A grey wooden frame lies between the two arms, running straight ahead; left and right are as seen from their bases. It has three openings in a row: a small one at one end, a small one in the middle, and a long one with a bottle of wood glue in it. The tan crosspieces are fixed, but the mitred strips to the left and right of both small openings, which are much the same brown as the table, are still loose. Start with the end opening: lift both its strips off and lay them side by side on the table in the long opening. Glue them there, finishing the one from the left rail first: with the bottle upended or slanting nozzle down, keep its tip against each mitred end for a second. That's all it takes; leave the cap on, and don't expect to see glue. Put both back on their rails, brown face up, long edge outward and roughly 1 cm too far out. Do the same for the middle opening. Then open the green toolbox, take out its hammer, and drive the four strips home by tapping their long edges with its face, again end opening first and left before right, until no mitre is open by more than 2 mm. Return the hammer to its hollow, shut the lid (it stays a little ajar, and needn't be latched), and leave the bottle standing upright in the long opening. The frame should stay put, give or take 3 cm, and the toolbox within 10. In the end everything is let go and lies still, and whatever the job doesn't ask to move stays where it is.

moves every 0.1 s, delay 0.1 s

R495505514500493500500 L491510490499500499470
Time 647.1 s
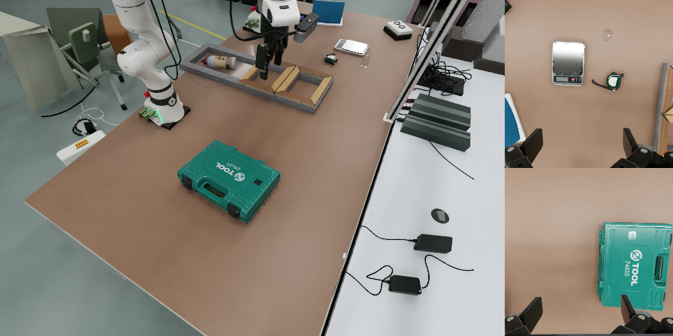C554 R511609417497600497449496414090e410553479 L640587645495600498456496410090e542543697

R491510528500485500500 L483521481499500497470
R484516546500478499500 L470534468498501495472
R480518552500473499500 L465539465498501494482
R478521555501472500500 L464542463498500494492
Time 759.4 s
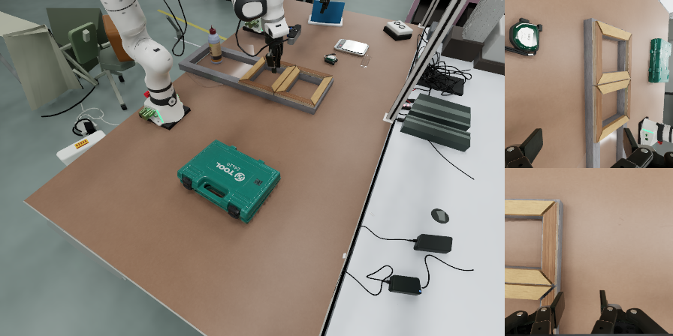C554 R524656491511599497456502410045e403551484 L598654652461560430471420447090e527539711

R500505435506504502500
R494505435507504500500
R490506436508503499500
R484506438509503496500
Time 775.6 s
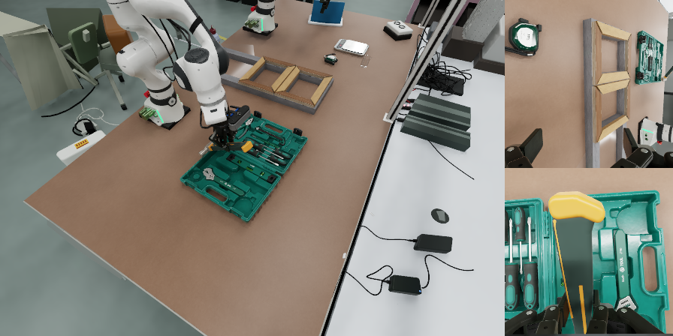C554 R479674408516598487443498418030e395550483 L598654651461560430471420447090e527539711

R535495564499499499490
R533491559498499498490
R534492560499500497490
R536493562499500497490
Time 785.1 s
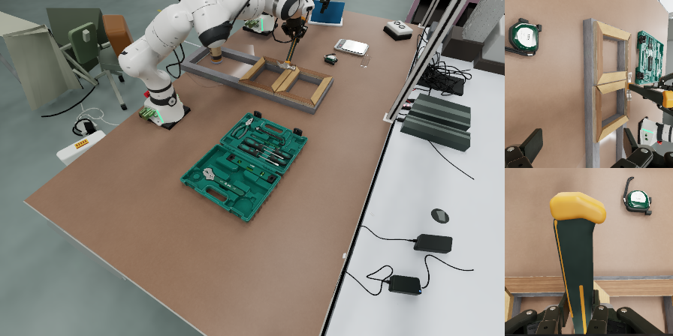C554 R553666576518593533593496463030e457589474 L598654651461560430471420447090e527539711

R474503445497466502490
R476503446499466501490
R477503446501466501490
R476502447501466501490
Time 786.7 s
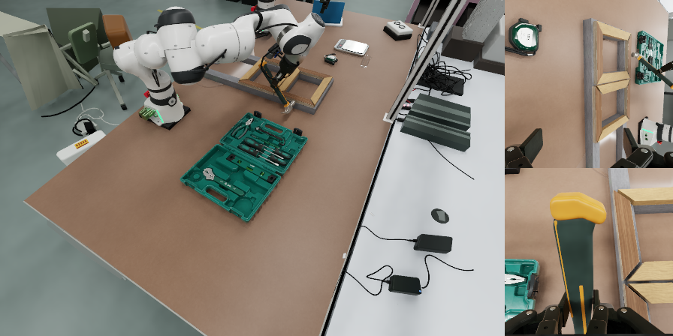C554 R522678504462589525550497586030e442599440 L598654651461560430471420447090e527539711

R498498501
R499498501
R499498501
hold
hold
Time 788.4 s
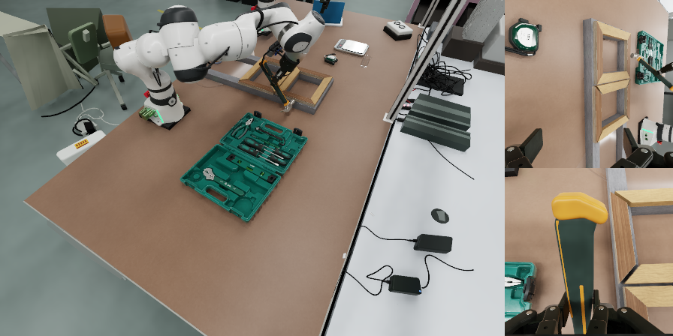C554 R520678501462589526552497585030e444598442 L598654651461560430471420447090e527539711

R510501526e515495518
R490502482e489487497
R484499455
R488500477503501499490
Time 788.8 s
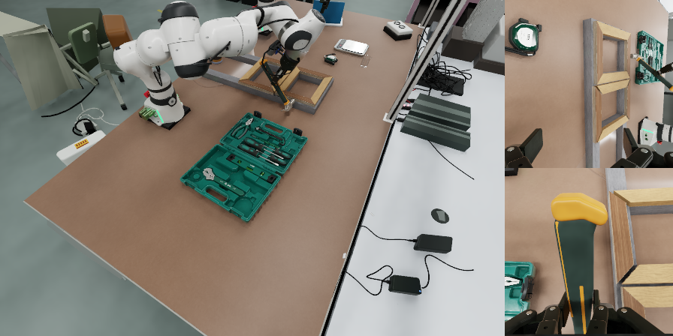C554 R520678499462589526552497586030e444596443 L598654651461560430471420447090e527539711

R501503512
R506501514
R504500497
R500500491
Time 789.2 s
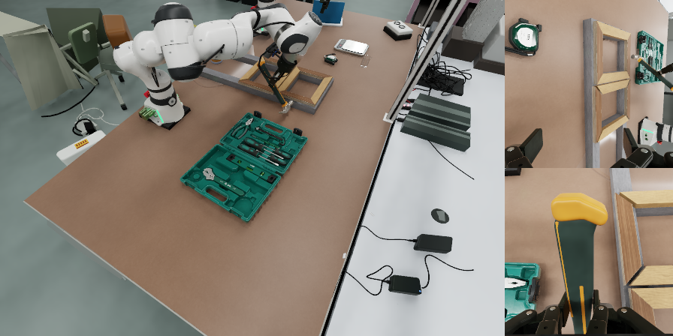C554 R520678502462589525551498586030e440596440 L598654651461560430471420447090e527539711

hold
R501500508
R502500503
R502501496
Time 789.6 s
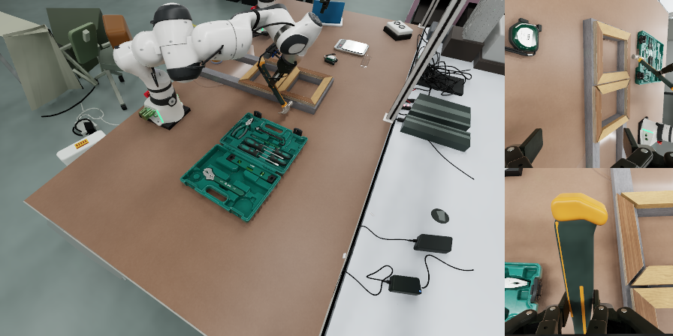C554 R520678503462589525551498586030e440596439 L598654651461560430471420447090e527539711

R500500497
hold
hold
hold
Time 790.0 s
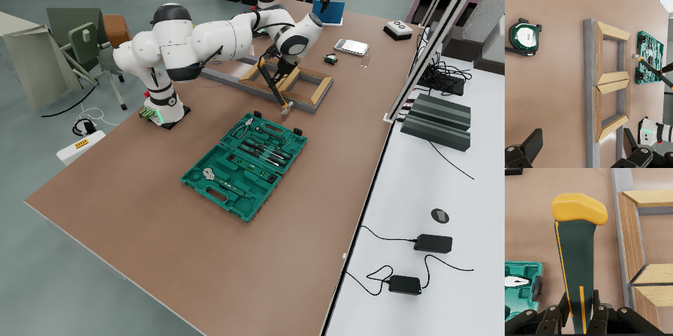C554 R520678503462589525550497586030e440596439 L598654651461560430471420447090e527539711

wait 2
R504486506500502499490
R509471512500503498490
R519472541499515496490
R525485564497526497490
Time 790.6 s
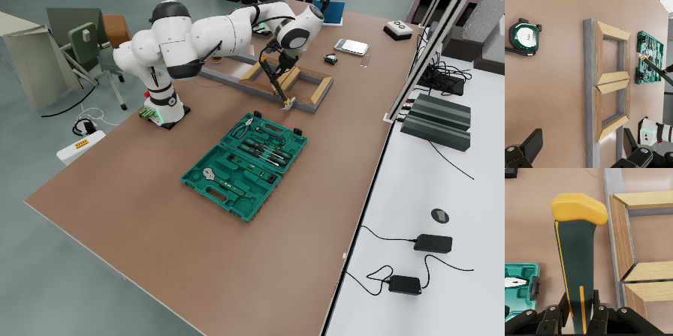C554 R524669508468591527559497580030e441594443 L598654651461560430471420447090e527539711

R530499579497532496490
R532500573497535497490
R533496565497536497490
R530496562497535499490e514484539
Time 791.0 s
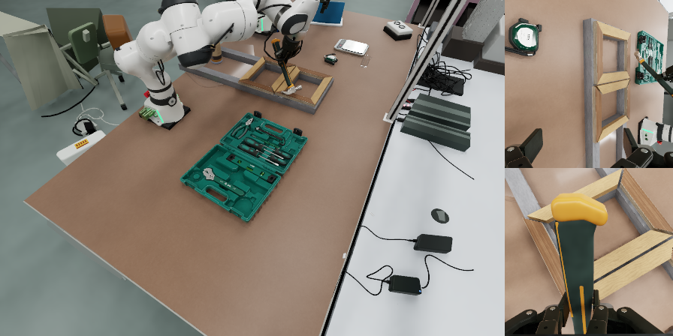C554 R537668539488593534591496541030e447589454 L598654651461560430471420447090e527539711

R527498562498535499490e513484543
R526496561499536499490
R523497557500536500490
R522498555501535500490
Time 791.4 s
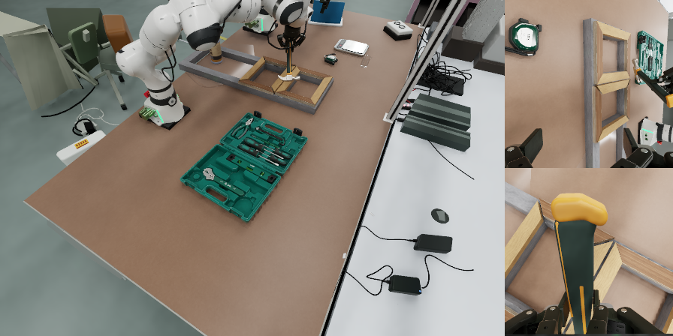C554 R547666565507594533599497489030e452584471 L598654651461560430471420447090e527539711

R522497556502535499490
R520496555503535498490
R521496553504535496490
R521497550505535495490
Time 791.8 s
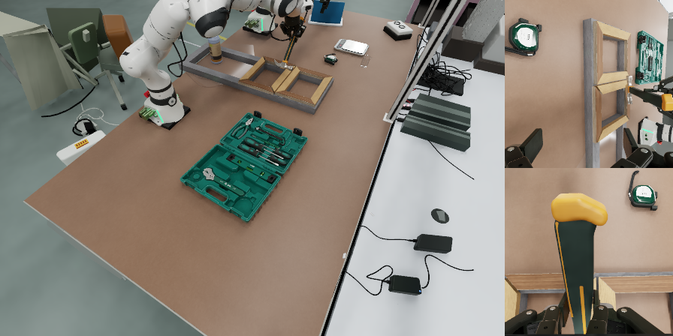C554 R555664588525592530580498440030e455583489 L598654651461560430471420447090e527539711

R521497546505535494490
R521497542505535493490e495501553
R521497535505535491490
R519497531504535490490
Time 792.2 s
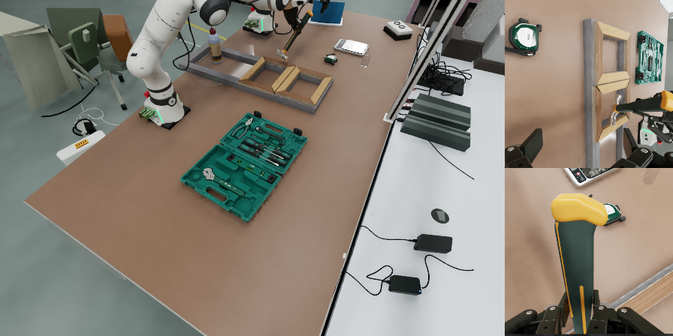C554 R562663606546587519539499408030e454583508 L598654651461560430471420447090e527539711

R514499521503535489490
R511499516502534488490
R501499509501534487490
R495500503499534487490
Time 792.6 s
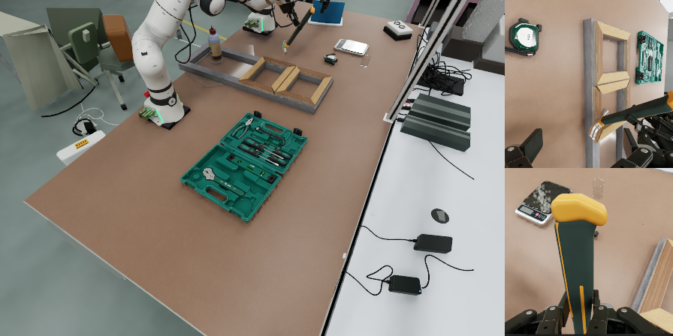C554 R565662613562578494489501401030e448585526 L598654651461560430471420447090e527539711

R485502497497532487490
R480504496497529489490
R486517496498518493490
R496527498498508496490
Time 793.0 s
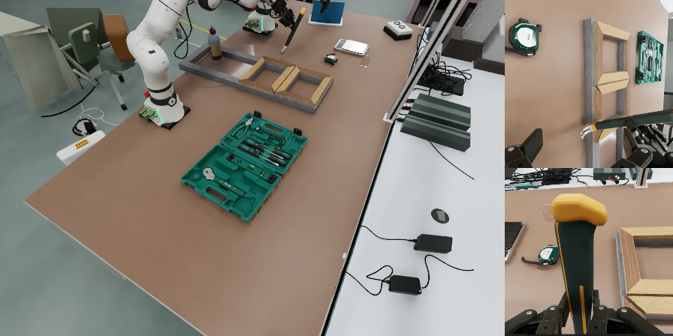C554 R556665613564569465451502413030e443589538 L598654651461560430471420447090e527539711

R505521497
R504506499
R501493502
R500496499
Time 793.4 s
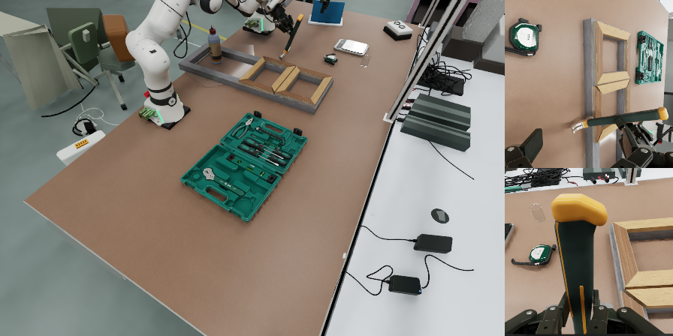C554 R557669612565567464449503414030e444592541 L598654651461560430471420447090e527539711

R500503499
R501502500
hold
hold
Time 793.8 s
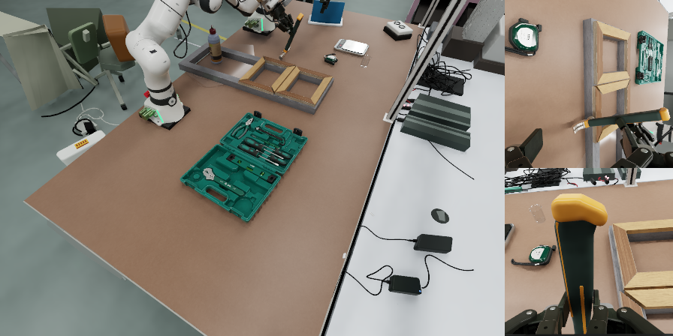C554 R557670612565567464449503414030e444592541 L598654651461560430471420447090e527539711

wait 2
R501500503501500500490
R503499506
R494500491498500502490
R484503473494500504490
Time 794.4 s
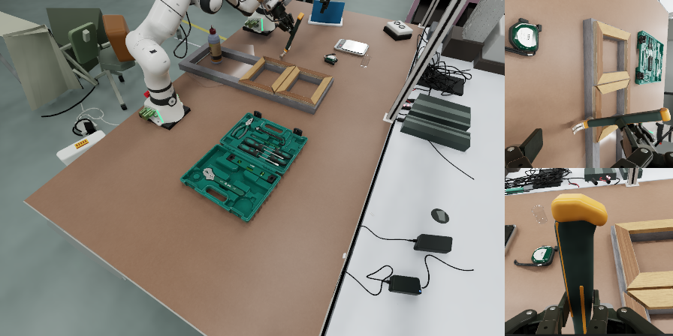C554 R558670612564567464449502414030e444592541 L598654651461560430471420447090e527539711

R493500491499501501490
R510495521506500497490
R505500510501499499490
R487506475493500503490
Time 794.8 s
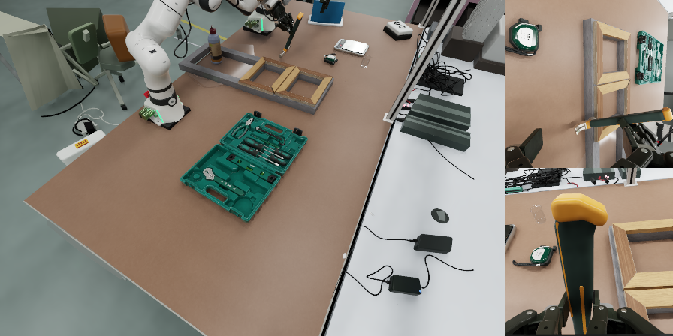C554 R557670613564568464450502414030e443590540 L598654651461560430471420447090e527539711

R494499487498501501490
R512491523507500497490
R514499528505500497490
R505505509
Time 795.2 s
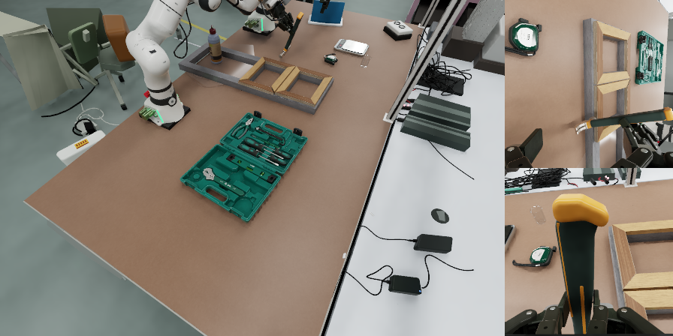C554 R558670614565568466449505414030e443591540 L598654651461560430471420447090e527539711

R500498496
R500494498
hold
R498502500
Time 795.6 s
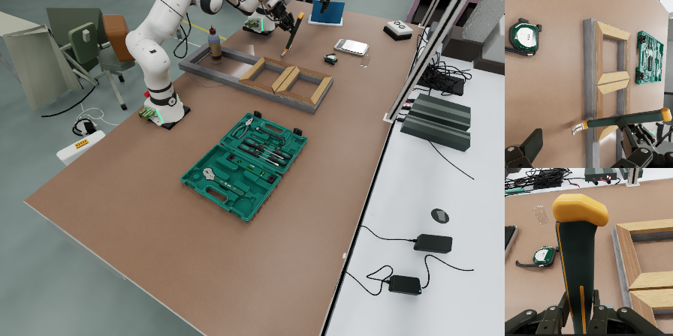C554 R558670613565568465449504414030e444593541 L598654651461560430471420447090e527539711

hold
hold
hold
hold
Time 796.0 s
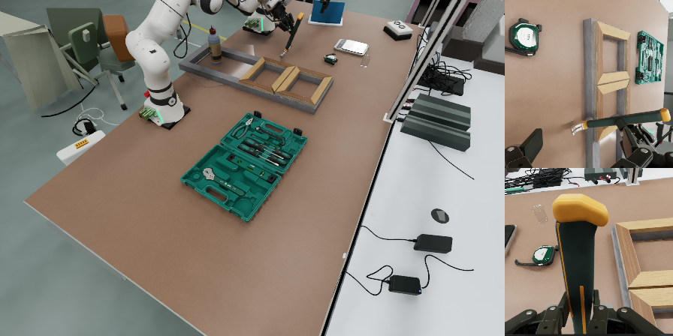C554 R558670613565568465449504414030e444592540 L598654651461560430471420447090e527539711

hold
R499486499499496502490
R498473497499493504490
R506477500501482508490
R514493503502472511490
R513508502503466513490
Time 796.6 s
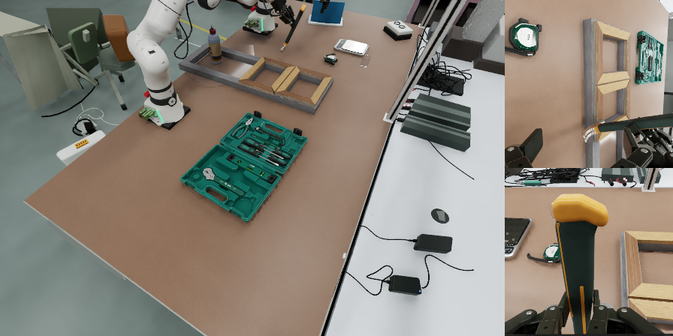C554 R560661615565573481472500404030e445586533 L598654651461560430471420447090e527539711

R505506498501466513490
R490500495499466513490
R483500490497466513490
R478504480497466512490
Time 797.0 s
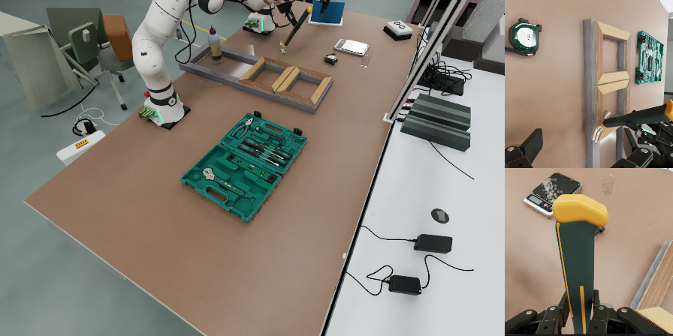C554 R559663612553584509523496403030e450581517 L598654651461560430471420447090e527539711

R476503474497466511490
R471503468496465509490
R469502465495465507490
R468502460496465505490
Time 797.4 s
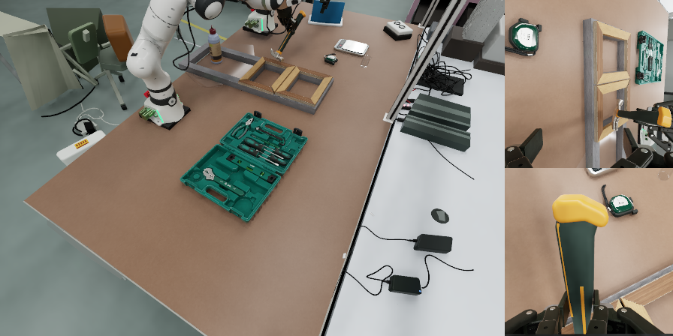C554 R549665599533591525569495428030e450577499 L598654651461560430471420447090e527539711

R466503459496464505490
R465502458498464503490
R463501459499465502490e485491459
R459501461502464501490e482492458
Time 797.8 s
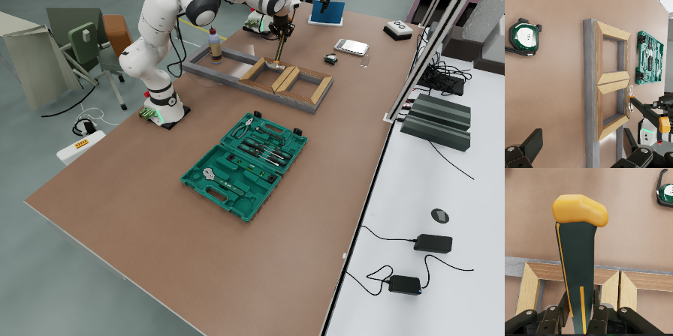C554 R533667579512594533598494481030e445574479 L598654651461560430471420447090e527539711

R455501460502464502490
R451499461504465502490
R447499462505465502490
R441499460507465503490
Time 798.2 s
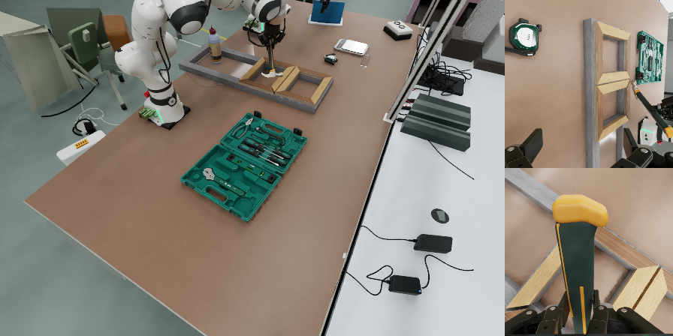C554 R515668565494593536596496528030e438574463 L598654651461560430471420447090e527539711

R437498457507465503490
R435497452507466504490
R434498449507467505490
R440500449506471506490
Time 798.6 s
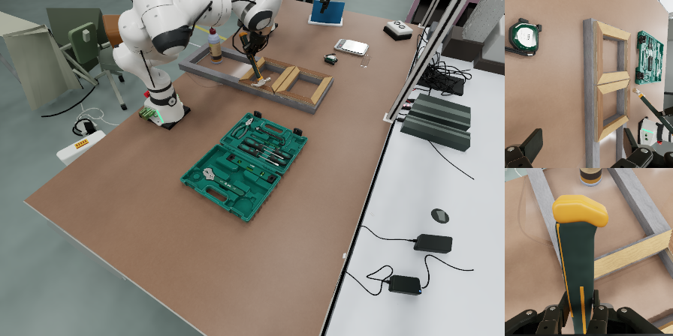C554 R488668544469589534570497572030e427579443 L598654651461560430471420447090e527539711

R448502452505475506490
R469513471503485503490
R486523490502494501490
R498517503
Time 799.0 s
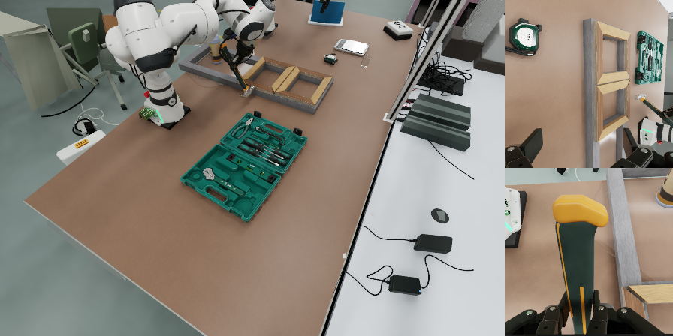C554 R473674530457586528550497586030e419584433 L598654651461560430471420447090e527539711

R499504504
R502495503
R500496501
R499498502
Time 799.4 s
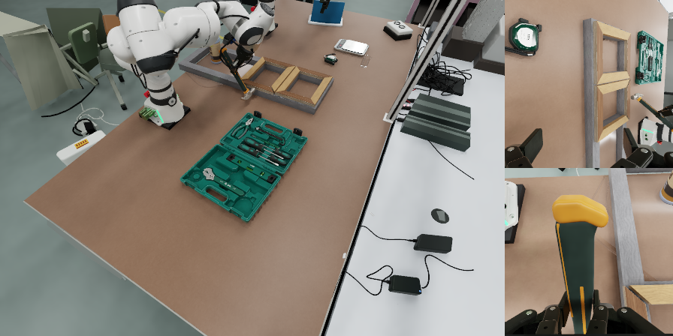C554 R473676530457586528550496587030e420585433 L598654651461560430471420447090e527539711

R500498502
hold
hold
hold
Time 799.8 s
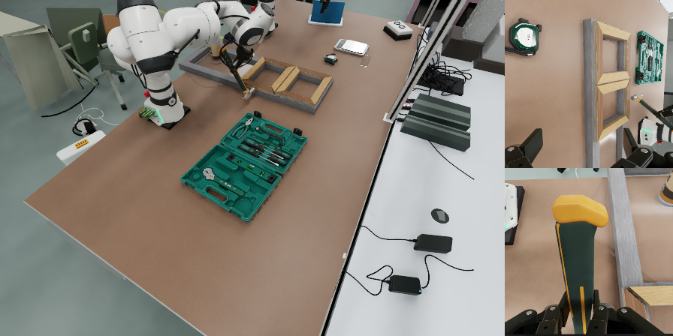C554 R473675531457585529550496586030e420586433 L598654651461560430471420447090e527539711

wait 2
R497499498
R495498495
R506499514
R518500534
R507501514
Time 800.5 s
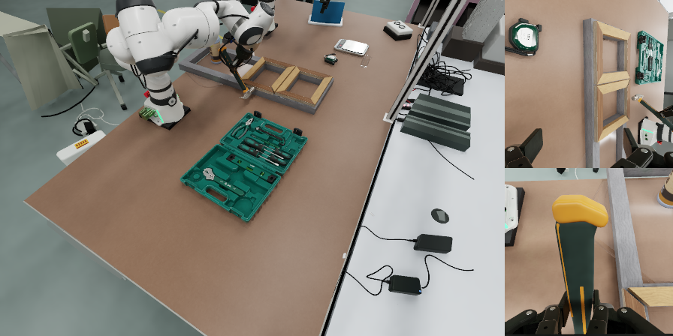C554 R475674536457585530550495586030e419586432 L598654651461560430471420447090e527539711

R487502475
R494500481
R514500522
R508501523
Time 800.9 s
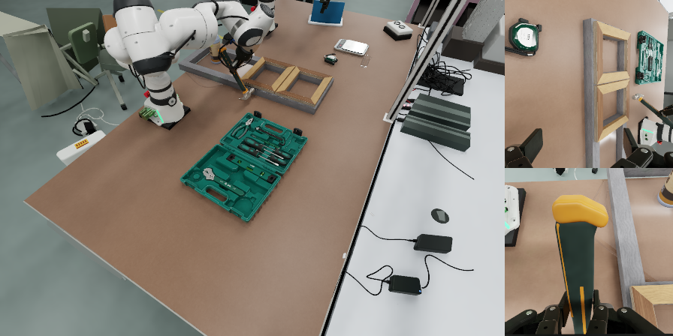C554 R475674534458585532551493586030e418585431 L598654651461560430471420447090e527539711

R487502483497499501490
R484500457
R491501476503501499490
R500501509
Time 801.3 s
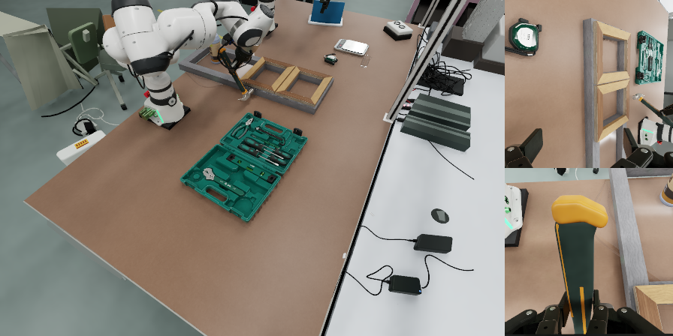C554 R471674526457584531551494586030e417585431 L598654651461560430471420447090e527539711

R504501513
R504501499
R500502494
R498501501
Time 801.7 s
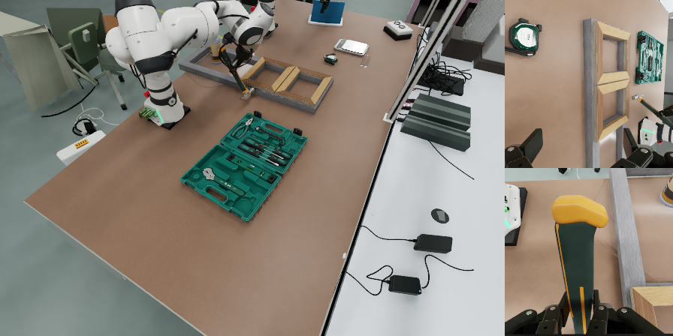C554 R472675528456585530550496586030e419585432 L598654651461560430471420447090e527539711

R500500507
R502500502
R502501497
R500500497
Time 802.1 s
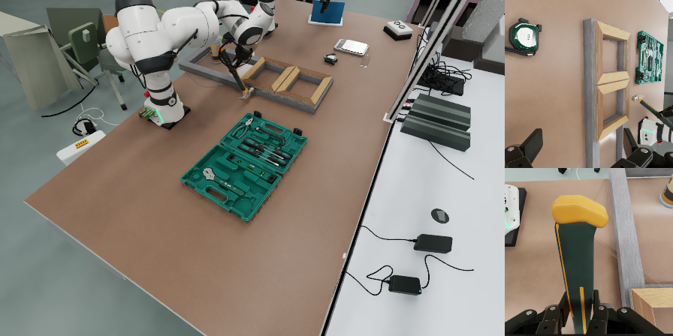C554 R472675529456585529550496586030e419585432 L598654651461560430471420447090e527539711

R499500500
hold
hold
hold
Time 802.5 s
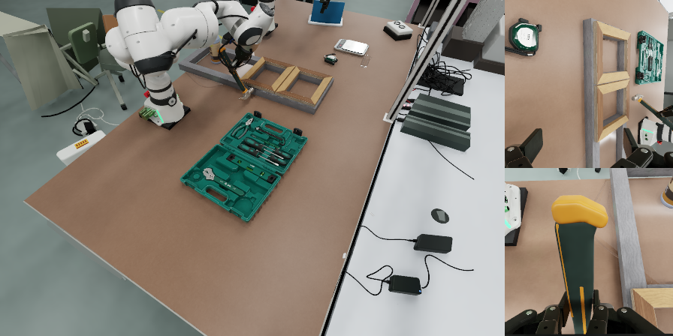C554 R472675529456585529550496587030e418585432 L598654651461560430471420447090e527539711

hold
R503485503499504499490
R506470506499507499490
R510472503499519498490
R513488497497529498490
R517499489498534496490
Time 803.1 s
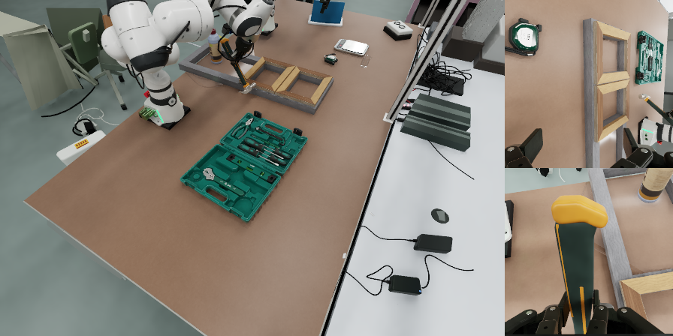C554 R477666530468587536571497570030e411582432 L598654651461560430471420447090e527539711

R517497485497535497490
R521495475496535497490
R521497469496535498490
R520499460496535498490
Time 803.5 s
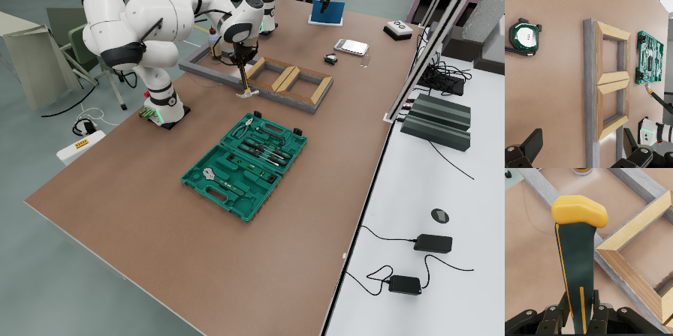C554 R486664520492590542597497524030e395578432 L598654651461560430471420447090e527539711

R520499454495535499490
R517500447495535500490
R515500444495535500490
R511502437495535500490
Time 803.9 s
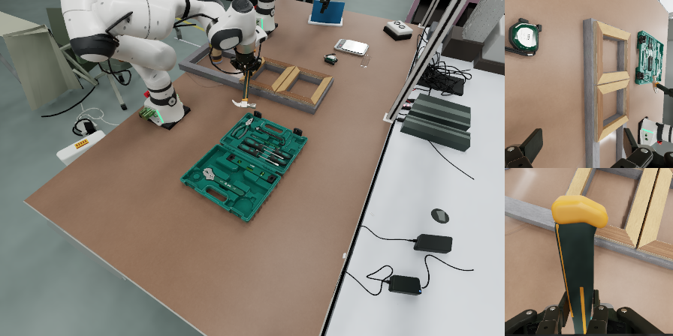C554 R494664498513593535596498471030e379573436 L598654651461560430471420447090e527539711

R507503432495535501490
R503504429496535502490
R500505427496534502490
R495505425496535503490
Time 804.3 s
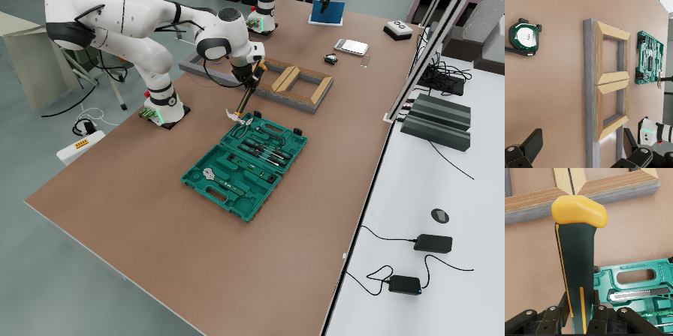C554 R495665468524595519568497427030e369569445 L598654651461560430471420447090e527539711

R492506424496535504490
R488508426497535504490
R486508427498535504490e501490514
R480509430498534504490e503491512
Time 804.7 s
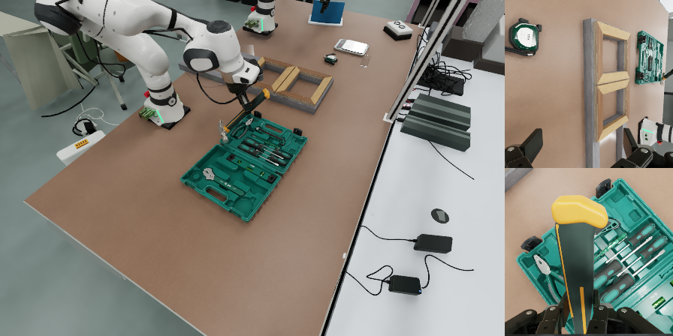C554 R489668437523597502520497402030e366564453 L598654651461560430471420447090e527539711

R478509431499534504490
R476511435499535504490
R475511438500535504490
R477514449501531504490
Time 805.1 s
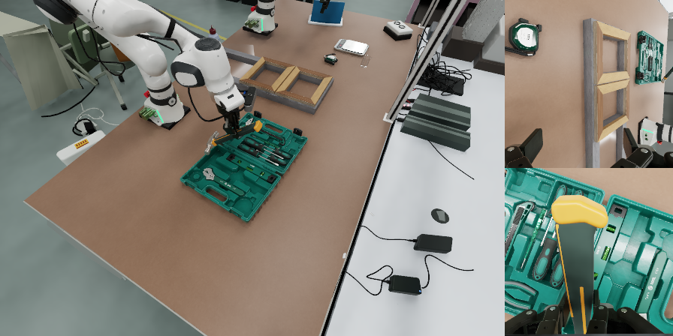C554 R478673409515598491468496405030e371560457 L598654651461560430471420447090e527539711

R479517456501528503490
R490525476501516502490
R498531490500505501490e522502490
R502521500e510504490
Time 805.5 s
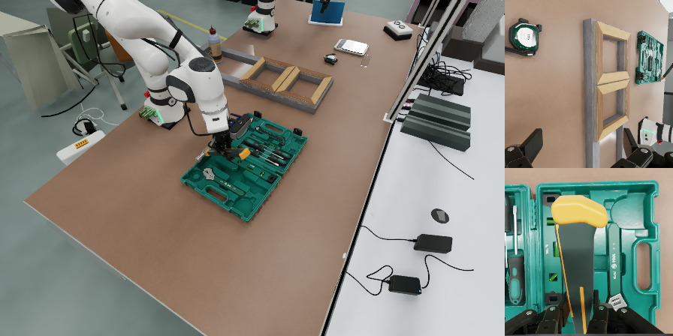C554 R473682398509599490445496416030e379557459 L598654651461560430471420447090e527539711

R499507496
R499498496
hold
hold
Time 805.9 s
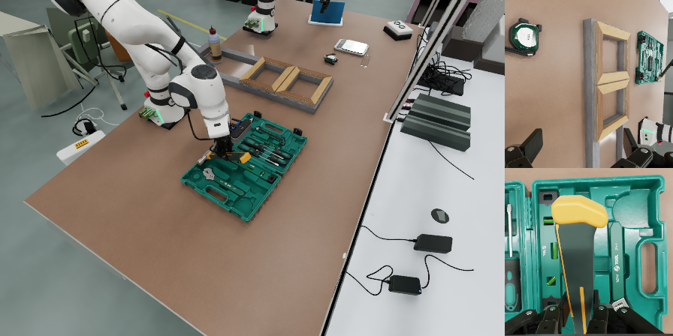C554 R473684397509599489445496417030e382558457 L598654651461560430471420447090e527539711

hold
hold
R500511499
R502521500500499500490
R505525499501499501490
